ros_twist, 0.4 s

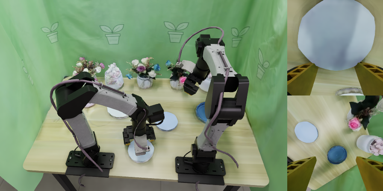R 303 -209 190, 24 8 -97, 85 -50 17, 90. L 100 29 13, 3 2 -100, -25 97 2, 81. Camera -392 -39 823, 69 6 -72, 7 -100 -2

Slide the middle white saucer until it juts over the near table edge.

right_twist: {linear: {x: -0.007, y: 0.047, z: -0.075}, angular: {x: -0.15, y: 0.10, z: 0.69}}
right_gripper: {position: 0.084}
left_twist: {linear: {x: -0.134, y: -0.045, z: -0.001}, angular: {x: 0.01, y: 0.00, z: -0.09}}
left_gripper: {position: 0.081}
